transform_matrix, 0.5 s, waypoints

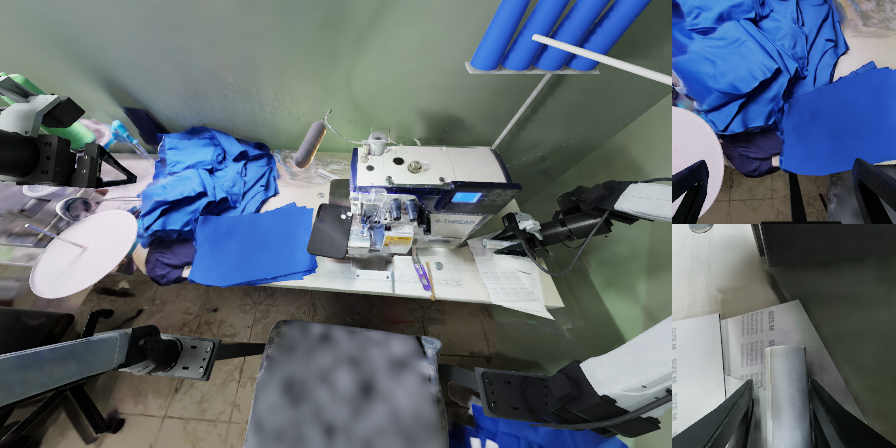R 339 -426 22, 1 60 -80, 100 -7 -4, 38. L 278 447 314, 46 1 -89, 1 -100 0, 98. Camera 62 -3 566, 50 8 -86, 9 -100 -4
right matrix: 0.085 0.996 0.012 0.339 0.793 -0.075 0.605 -0.426 0.603 -0.042 -0.796 0.022; gripper: 0.038
left matrix: 0.887 0.008 0.461 0.278 0.006 -1.000 0.007 0.447 0.461 -0.003 -0.887 0.314; gripper: 0.098

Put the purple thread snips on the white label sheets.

right matrix: 0.082 0.996 0.024 0.342 0.793 -0.080 0.604 -0.429 0.604 -0.030 -0.797 0.061
left matrix: 0.887 0.008 0.461 0.278 0.006 -1.000 0.007 0.447 0.462 -0.004 -0.887 0.314
